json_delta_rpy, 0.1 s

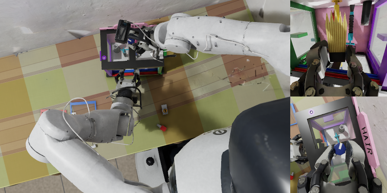R 494 156 230, 28 58 -76, 90 -44 -1, 26. L 427 185 122, 86 -36 -36, 39 92 2, 34. Camera 209 171 1185, 8 -1 -100, -25 -97 -1

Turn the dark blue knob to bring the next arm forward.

{"right": {"position": {"x": -0.1, "y": 0.0, "z": 0.0}, "rotation": {"roll": 0.2, "pitch": -0.4, "yaw": -3.9}, "grip": 0.00}, "left": {"grip": 0.00}}
